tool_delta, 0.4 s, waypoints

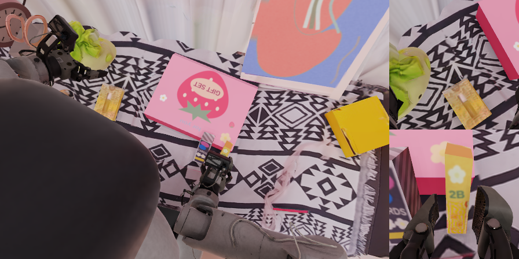R 98 938 108, 36 47 80, 92 -1 -40, 37. L -277 758 372, 62 57 54, 67 -2 -74, 121. Camera 1009, 1 98 21, 100 -1 0

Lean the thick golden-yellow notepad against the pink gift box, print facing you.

R527502460500500500501
